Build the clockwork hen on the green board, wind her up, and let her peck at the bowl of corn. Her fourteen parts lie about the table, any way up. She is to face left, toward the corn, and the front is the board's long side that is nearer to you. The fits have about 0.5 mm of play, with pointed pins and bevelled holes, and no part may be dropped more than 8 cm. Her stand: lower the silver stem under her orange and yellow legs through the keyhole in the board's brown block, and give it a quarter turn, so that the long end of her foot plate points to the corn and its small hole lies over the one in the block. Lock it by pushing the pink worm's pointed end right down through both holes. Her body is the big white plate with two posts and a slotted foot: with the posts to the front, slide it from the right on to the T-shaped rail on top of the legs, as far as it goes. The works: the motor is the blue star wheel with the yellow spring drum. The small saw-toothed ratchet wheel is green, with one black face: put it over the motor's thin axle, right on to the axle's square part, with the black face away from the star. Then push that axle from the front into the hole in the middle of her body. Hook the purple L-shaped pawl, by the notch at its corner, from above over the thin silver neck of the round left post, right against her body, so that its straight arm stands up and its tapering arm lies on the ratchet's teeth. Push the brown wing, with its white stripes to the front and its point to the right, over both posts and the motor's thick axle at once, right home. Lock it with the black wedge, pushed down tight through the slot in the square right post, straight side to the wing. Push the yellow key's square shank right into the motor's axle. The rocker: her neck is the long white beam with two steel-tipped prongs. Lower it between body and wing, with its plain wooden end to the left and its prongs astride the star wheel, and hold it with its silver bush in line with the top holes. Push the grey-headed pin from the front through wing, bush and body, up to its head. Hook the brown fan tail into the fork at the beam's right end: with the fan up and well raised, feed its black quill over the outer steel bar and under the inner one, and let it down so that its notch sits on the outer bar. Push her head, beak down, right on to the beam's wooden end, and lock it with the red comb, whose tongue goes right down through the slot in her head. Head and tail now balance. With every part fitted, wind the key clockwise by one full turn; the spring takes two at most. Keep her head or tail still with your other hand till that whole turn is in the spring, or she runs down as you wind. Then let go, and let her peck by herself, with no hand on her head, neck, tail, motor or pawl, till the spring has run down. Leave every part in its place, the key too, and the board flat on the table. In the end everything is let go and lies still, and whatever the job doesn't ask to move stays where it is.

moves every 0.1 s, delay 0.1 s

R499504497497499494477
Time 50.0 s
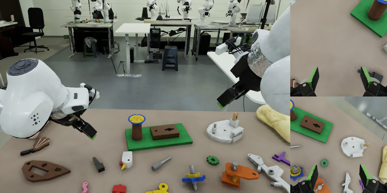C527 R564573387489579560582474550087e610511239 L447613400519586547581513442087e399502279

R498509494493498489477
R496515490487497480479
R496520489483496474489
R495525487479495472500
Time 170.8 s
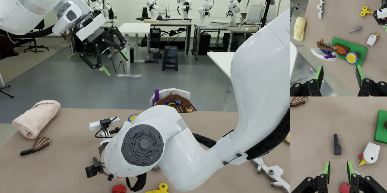C527 R467623366464572559587502550038e584512306 L481553403560580495426553460070e401503292

R496505515
R498501503
R500498499
R502498501
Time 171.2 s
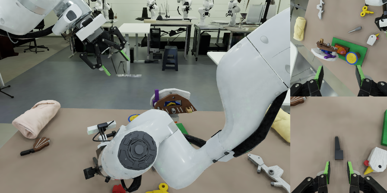C527 R465627370463571559586503551038e582516313 L481553403560580495426553460070e401503292

R502499502
R502499501
hold
hold
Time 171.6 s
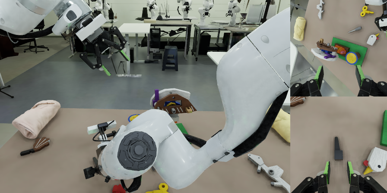C527 R465627370463571560586502550038e582516313 L481553403560580495426553460070e401503292

hold
hold
R497505505
R493510511
R490514513
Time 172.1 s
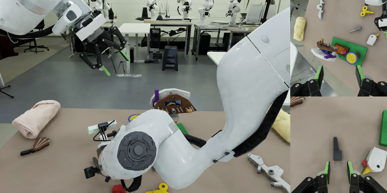C527 R465627371464571560587502550038e582517313 L481553403560580495426553460070e401503292

R491513512
R494508508
R495505506
R496504503
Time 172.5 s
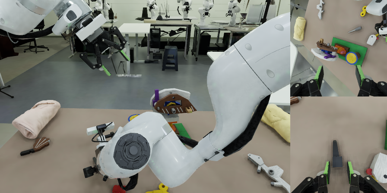C527 R463632375464571560587502550038e580521319 L481553403560580495426553460070e401503292

R498502501
R499500501500500500462
R499500501500500500462
R499500500500500500465
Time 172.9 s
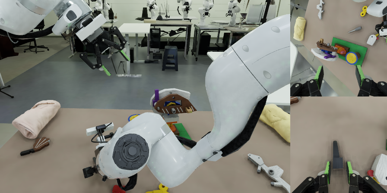C527 R462632375464571560587502550031e579522320 L481553403560580495426553460070e401503292

R499500500500500499475
R499501500500500499479
R499501500500500500479
R500501501500499500479
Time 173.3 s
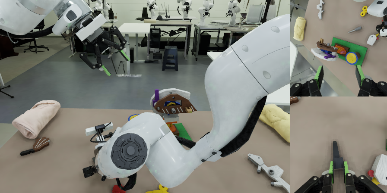C527 R462632375464572560587502550021e579522320 L481553403560580495426553460070e401503292

hold
hold
hold
hold
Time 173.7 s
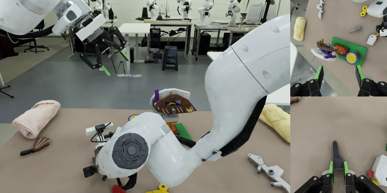C527 R462632376464571560586502550021e580521319 L481553403560580495426553460070e401503292

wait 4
R500488499
R500475499
R500465500
R501466499
R502484498
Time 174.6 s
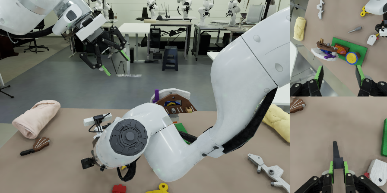C527 R462623376464572560586502550021e581518316 L481553403560580495426553460070e401503292

R501494499
hold
R499497500
R499496500
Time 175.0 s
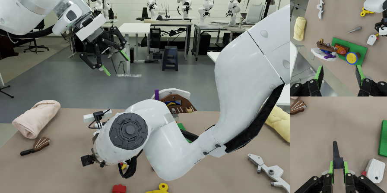C527 R462621376464572559586502550021e582517314 L481553403560580495426553460070e401503292

R500497500
hold
hold
hold
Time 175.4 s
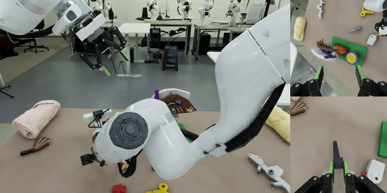C527 R462620376464572560586502550021e582517314 L481553403560580495426553460070e401503292

hold
R500511500
R500523500
R499528500
R498522502
R498513502
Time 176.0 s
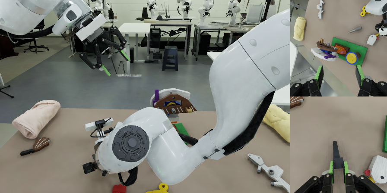C527 R462629375464572559586502551021e580519317 L481553403560580495426553460070e401503292

R499511501
R498507501500501500514
R498502502500501500510
R499500501500500500510
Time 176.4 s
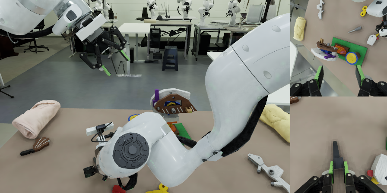C527 R462632375464572560587502550025e579521319 L481553403560580495426553460070e401503292

hold
hold
hold
hold
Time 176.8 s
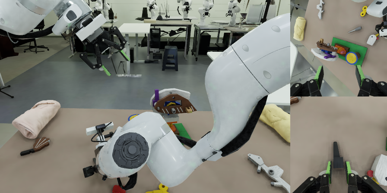C527 R462632376464572560587502550031e579521319 L481553403560580495426553460070e401503292

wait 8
R499502500
R499503501
R499502501
hold
R500499500501500500469
R500500500501500500469
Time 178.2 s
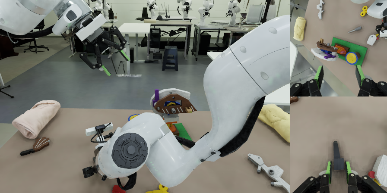C527 R462633376464572559586502550030e579522320 L481553403560580495426553460070e401503292

R500500500501500500472
R500500500500500500479
R501500500500500500479
R501500500500500500479
